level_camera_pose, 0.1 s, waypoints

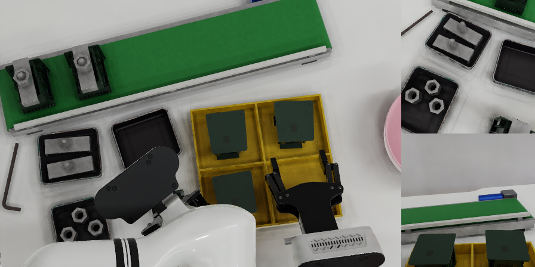R 137 895 176, -14 46 88, 99 -1 16, 61. L -41 870 107, -19 95 25, 80 0 61, 27. Camera 950, 0 97 24, 100 0 0
R534724294486546588599499516061 L490717277481595525580500561027

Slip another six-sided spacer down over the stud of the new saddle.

R534724294485546588599500516062 L490718276482595525580499560031
